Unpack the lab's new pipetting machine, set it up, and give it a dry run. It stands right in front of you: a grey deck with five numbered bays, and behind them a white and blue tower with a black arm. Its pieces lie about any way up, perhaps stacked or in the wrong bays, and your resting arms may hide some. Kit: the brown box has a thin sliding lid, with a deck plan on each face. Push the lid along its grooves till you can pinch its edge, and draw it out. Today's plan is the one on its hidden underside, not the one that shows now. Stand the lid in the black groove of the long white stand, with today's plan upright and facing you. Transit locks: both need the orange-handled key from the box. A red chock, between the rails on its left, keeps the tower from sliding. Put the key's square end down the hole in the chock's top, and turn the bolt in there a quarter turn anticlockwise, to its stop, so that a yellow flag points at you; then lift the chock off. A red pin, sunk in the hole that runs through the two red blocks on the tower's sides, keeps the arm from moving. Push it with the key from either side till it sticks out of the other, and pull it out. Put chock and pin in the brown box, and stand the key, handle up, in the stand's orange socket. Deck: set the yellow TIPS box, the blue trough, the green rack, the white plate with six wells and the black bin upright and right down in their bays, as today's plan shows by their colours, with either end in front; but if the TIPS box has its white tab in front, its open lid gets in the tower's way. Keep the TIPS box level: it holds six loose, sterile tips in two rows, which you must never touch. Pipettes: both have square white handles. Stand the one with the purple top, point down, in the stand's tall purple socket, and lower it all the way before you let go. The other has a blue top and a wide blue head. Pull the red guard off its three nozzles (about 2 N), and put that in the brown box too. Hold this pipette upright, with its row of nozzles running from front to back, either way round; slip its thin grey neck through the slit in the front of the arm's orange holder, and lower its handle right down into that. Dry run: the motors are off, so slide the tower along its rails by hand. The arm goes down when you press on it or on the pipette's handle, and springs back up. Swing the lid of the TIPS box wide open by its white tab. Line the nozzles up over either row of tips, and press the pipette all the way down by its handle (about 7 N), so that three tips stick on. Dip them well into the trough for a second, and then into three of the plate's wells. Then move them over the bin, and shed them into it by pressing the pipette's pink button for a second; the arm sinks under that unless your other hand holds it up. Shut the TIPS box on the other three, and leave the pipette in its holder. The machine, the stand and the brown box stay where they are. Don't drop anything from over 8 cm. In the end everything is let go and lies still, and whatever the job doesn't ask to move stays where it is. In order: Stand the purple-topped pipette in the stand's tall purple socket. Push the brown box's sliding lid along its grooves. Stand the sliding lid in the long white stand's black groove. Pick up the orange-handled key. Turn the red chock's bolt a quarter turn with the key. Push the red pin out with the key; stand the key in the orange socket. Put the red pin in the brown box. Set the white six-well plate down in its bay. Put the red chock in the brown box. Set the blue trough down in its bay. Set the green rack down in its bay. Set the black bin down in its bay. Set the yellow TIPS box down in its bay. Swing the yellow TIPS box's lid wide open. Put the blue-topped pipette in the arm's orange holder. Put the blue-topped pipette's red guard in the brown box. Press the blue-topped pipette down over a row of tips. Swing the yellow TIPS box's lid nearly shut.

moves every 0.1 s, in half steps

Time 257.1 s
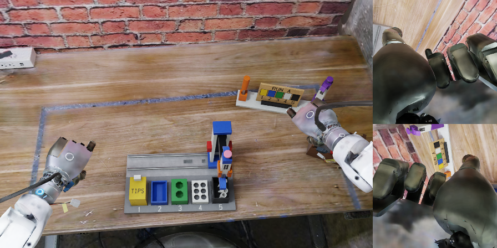C560 R583716370522591535541524412059e628696247 L429723351481590540522464591058e387691213

L396434549470502528500
L433454535485502517500
L468470524499500508500
L496496504
hold
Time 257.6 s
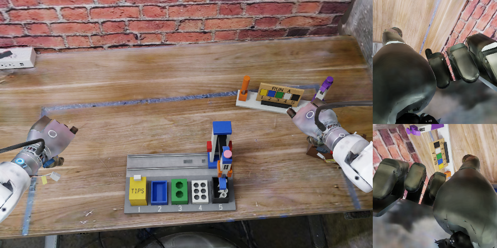C560 R583716370522591535541524412059e628696247 L419716356473591531526476593058e381681225

hold
hold
hold
hold
hold
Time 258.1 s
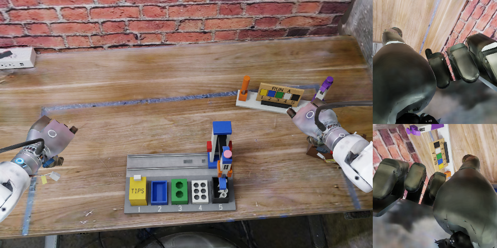C560 R583716370522591535541524412059e628696247 L418716356473591532526476593058e381681225

hold
hold
hold
hold
hold
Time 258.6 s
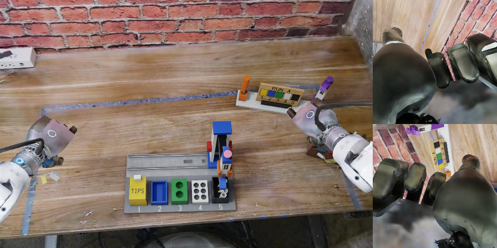C560 R583716370522591535541524412059e628696247 L418716356473591531526476593058e381681225

done
